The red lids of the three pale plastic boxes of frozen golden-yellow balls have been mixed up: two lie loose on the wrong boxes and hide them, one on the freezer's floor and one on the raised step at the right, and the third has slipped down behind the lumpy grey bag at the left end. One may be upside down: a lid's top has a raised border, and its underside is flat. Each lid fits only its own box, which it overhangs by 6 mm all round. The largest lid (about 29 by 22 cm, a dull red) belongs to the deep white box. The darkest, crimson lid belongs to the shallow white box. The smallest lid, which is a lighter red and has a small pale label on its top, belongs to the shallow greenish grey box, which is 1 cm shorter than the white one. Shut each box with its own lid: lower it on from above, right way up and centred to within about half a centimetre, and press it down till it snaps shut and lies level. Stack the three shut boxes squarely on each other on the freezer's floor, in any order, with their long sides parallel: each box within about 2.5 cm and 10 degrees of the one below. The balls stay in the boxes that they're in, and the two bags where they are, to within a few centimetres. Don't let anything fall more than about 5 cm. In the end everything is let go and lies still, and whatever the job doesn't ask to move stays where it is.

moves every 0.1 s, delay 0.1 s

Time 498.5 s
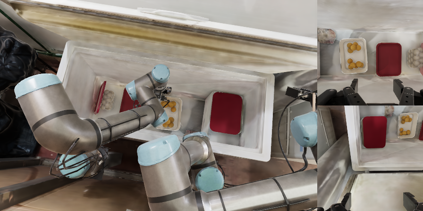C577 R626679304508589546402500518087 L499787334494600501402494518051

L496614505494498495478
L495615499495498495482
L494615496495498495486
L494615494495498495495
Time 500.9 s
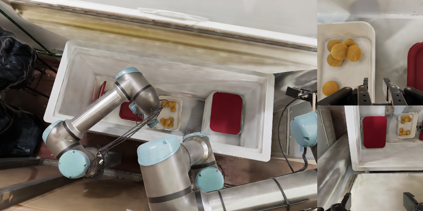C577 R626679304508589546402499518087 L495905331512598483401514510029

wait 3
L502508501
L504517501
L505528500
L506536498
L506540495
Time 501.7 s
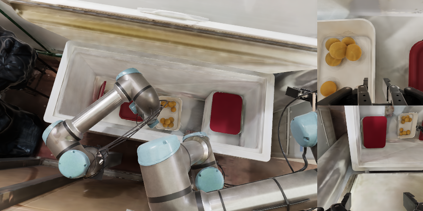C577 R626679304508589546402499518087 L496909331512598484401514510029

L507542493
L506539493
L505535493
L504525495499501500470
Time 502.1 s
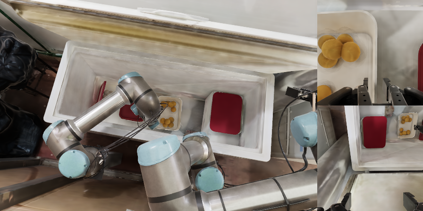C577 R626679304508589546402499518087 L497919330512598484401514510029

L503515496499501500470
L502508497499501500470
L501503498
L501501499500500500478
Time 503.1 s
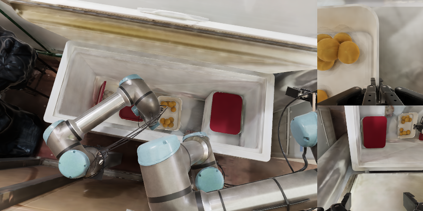C577 R626679304508589546402499518087 L498922329513598483402515511005

L510489503499501493495
L519492508499502495494
L529493512500503496494
L536495516500504497494
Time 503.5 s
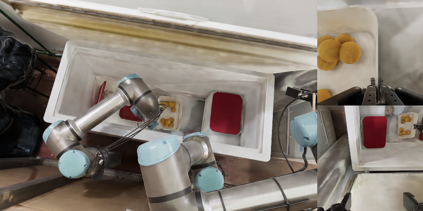C577 R626679304508589546402499518087 L500921329517597482403519511005

L539496518501505498494
L533499514500504499494
L526502511500503499494
L518505507
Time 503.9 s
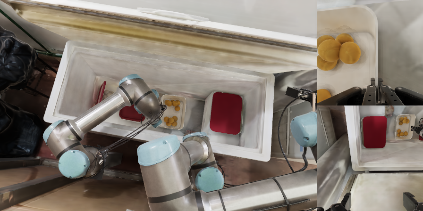C577 R626679304508589546402499518087 L508921333518597481403521515005

L511508504
L506507501500501500524
L504505501500500500524
L503503500500500500524
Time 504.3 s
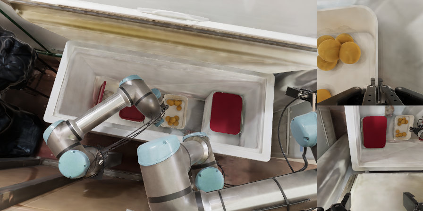C577 R626679304508589546402499518087 L510922334518597481403521515005

L502502500500500500524
L500502499500500500520
L501501500500500500505
hold
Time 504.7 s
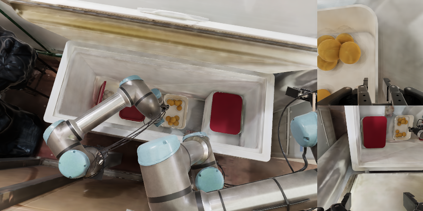C577 R626679304508589546402499518087 L510923334518597481403521515029

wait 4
L498492501
L497485503
L494472505
L492459509
L490461510501500501513
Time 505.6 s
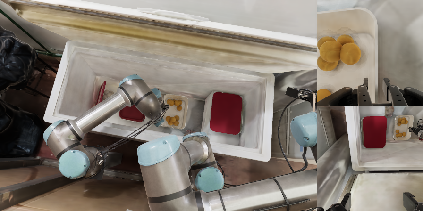C577 R626679304508589546402499518087 L509919334518597481403521515029

L489466509501500502513
L487475509503501508513
L486483508505501514513
L480489508508501524507
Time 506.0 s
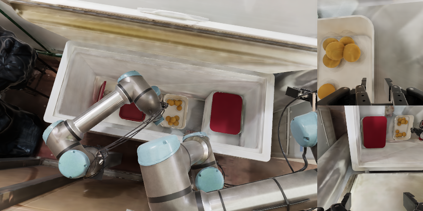C577 R626679304508589546402499518087 L506912336514597482403517516042

L476492508510502532500
L470494509513502539500
L465495510514503544500
L464495511515503546500
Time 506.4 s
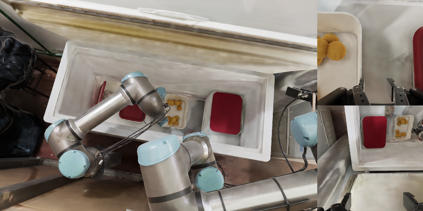C577 R626679304508589546402499518087 L500911338486599491402488517042

L463495512516503548500
L466495512515503545500
L467496510514503542500
L473496508511503534500
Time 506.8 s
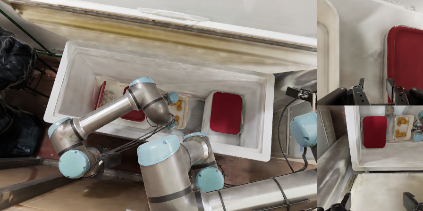C577 R626679304508589546402499518087 L491911341449586504415450515042

L479497506509502527500
L487497504506502517500
L492498502504501510500
L496499501502500505500
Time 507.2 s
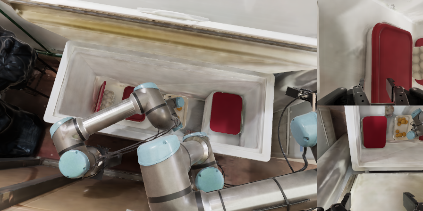C577 R626679304508589546402499518087 L486910342433573511428432512042

L498500501
hold
hold
hold
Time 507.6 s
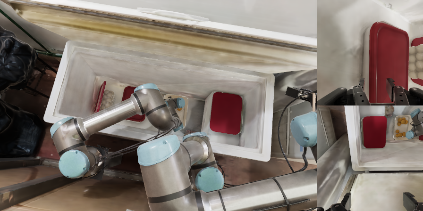C577 R626679304508589546402499518087 L486910342432572511429431511042

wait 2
L494506501
L488511503
L479521505
L471528507
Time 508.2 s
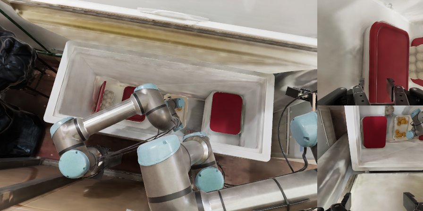C577 R626679304508589546402499518087 L484911343431572511429430511042

L471528507
L473526506
L477523505
L480520504
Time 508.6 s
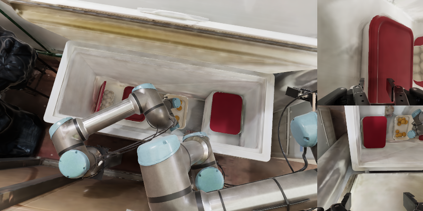C577 R626679304508589546402499518087 L477918344431572511429430511042

L486515503500500500460
L490510502500500500460
L494506501500500500460
L497503501
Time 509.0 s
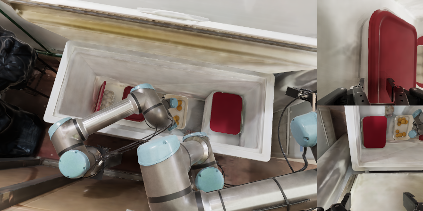C577 R626679304508589546402499518087 L474922345431572511429430511034

L499501501500500500465
L500501500500500500471
L500501500500500500471
L499494500500500500471
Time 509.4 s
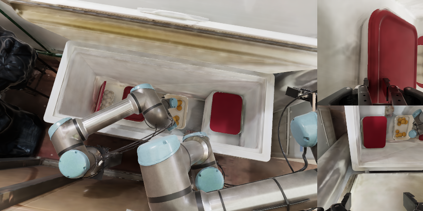C577 R626679304508589546402499518087 L474922345431572511429430511028

L499487500
L498474500
L498462501
L494447503
L488435503500500499474
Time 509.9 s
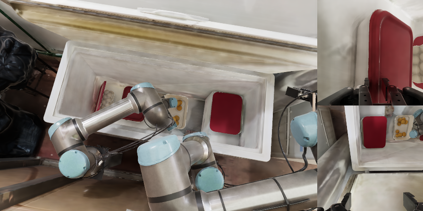C577 R626679304508589546402499518087 L473915345431571511429430511024

L479427504500500499476
L471423505500500499478
L465423506500500500480
L460425506500500500482
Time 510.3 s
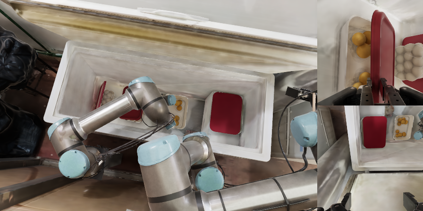C577 R626679304508589546402499518087 L467898346431572511429430511016

L468431505500500500484
L477437504500500500485
L487448502501498497487
L494458501502495494488
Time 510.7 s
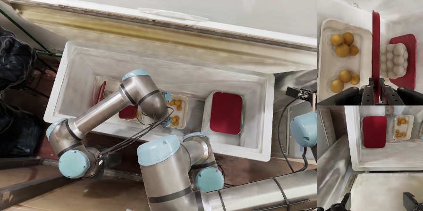C577 R626679304508589546402499518087 L460882347431572511429430511012

L499460499504488487488
L502458498505482481490
L505449497507474473490
L506441496508467466490
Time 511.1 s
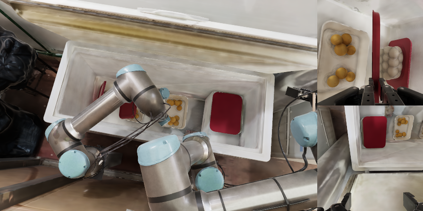C577 R626679304508589546402499518087 L460873347439579506421439501012

L509435495510463462490
L511432495511460459490
L516435495511460458490
L520440495511460458490
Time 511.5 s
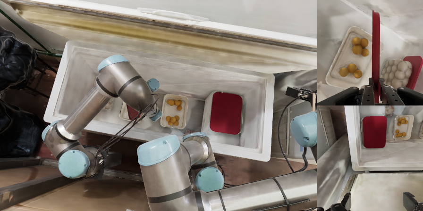C577 R626679304508589546402499518087 L462858346466594498410467471012

L524450495510461465490
L526458495508463472490
L533465494506456482490
L539469492504448489490
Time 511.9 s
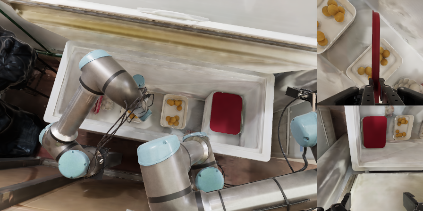C577 R626679304508589546402499518087 L468847344494600499420495441012

L551476490503439494490
L562482488502432497490
L570490487501428499490
L576495487501425499490
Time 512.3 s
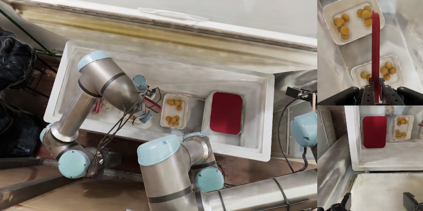C577 R626679304508589546402499518087 L479842342499600500459499409012

L574503487500424499490
L572509487500423500490
L561515488500429500490
L552519489500435500490
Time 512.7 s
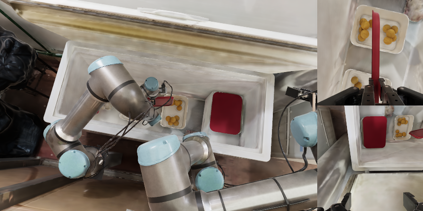C577 R626679304508589546402499518087 L496843339500600500519500402012

L542520491496448496490
L533520492493460491490
L528523493488467482490
L527527493484471475490
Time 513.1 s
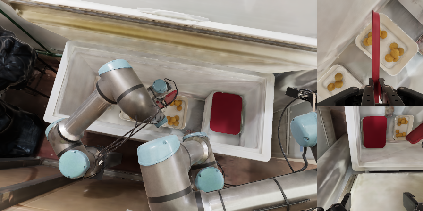C577 R626679304508589546402499518087 L506848336505600497558495419012

L524534495480471468490
L523539495477471463490
L519545496476470460490
L515549496475470458490
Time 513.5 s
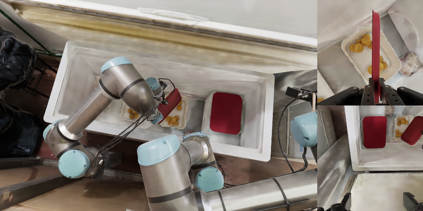C577 R626679304508589546402499518087 L512857335533593484571465439012

L511553496475470458490
L508555496475470458490
L505552496477472461490
L502549496479474464490
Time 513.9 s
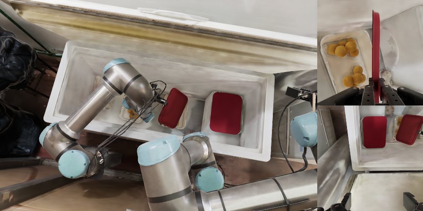C577 R626679304508589546402499518087 L516870335567571480564431468011

L500539495483479471490
L499531495487484477490
L498520496491490484490
L498511497495494490490
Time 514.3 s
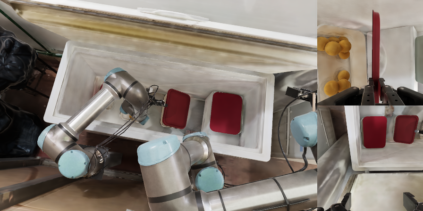C577 R626679304508589546402499518087 L516880334585551485550414489011

L499505498497497495490
L499502499499499497490
hold
hold
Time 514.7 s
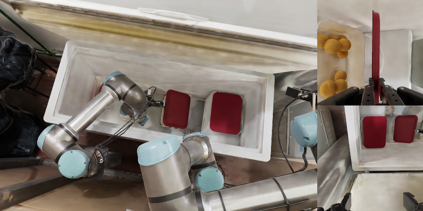C577 R626679304508589546402499518087 L516881334587547485546412493011

hold
hold
hold
hold
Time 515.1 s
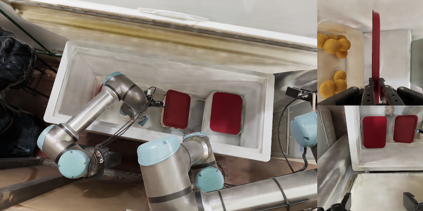C577 R626679304508589546402499518087 L516881334587546485546411492011

hold
L502506500
L503513501
L502521501499500501490
L501528501
L498531500499501503514
L495533500500501505500
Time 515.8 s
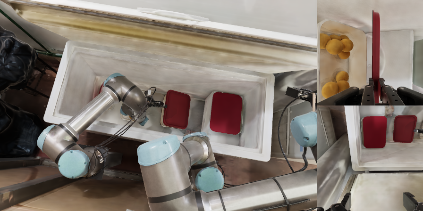C577 R626679304508589546402499518087 L516886334587547485546412493012

L492534501501500508509
L491535501501500509509
L491536501501500511510
L492535501501500511500
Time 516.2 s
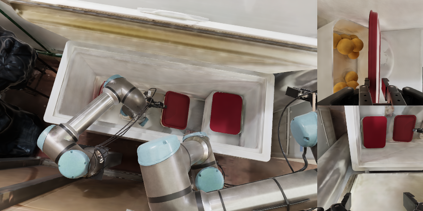C577 R626679304508589546402499518087 L514894334584552485552415492023

L493535500501500512500
L493534500502500512500
L494530500502500511500
L496526500501500510500
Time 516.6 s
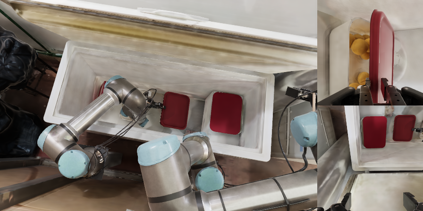C577 R626679304508589546402499518087 L513902335579560486560420491022

L497523499501500509507
L498521499501500508507
L498520499501500507507
L499519499501500507507
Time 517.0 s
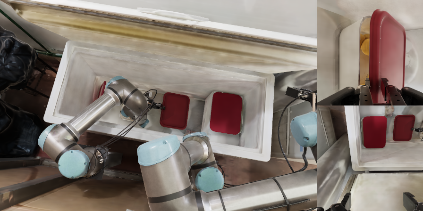C577 R626679304508589546402499518087 L512907335574566487565425490026

L499514499501500505518
L500510499500500504514
L500506499500500502514
L500504499500500501514
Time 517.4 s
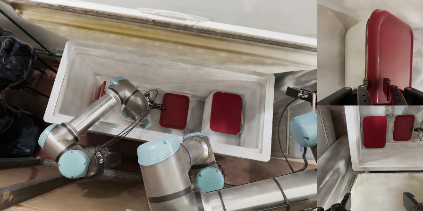C577 R626679304508589546402499518087 L512910335571569488568427490036

L501502499500501501507
hold
hold
hold
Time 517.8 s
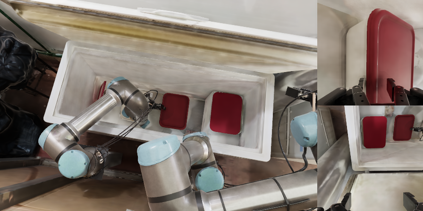C577 R626679304508589546402499518087 L511911334571569487569428489044

hold
hold
L501499501
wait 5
L494494501
L489489502
L486479502
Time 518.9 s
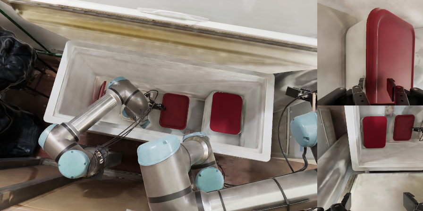C577 R626679304508589546402499518087 L511910335571569487569428489044

L485470502
L492470501500500501460
L499471500500500502460
L512479498501500509460
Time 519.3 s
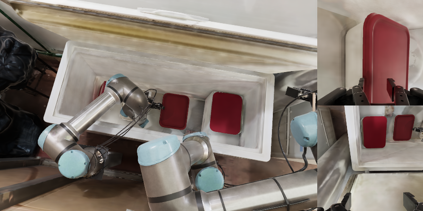C577 R626679304508589546402499518087 L509904335571570487569428489044

L522486497501500516490
L539493494502500527464
L552498491503501536478
L560500490503501541492
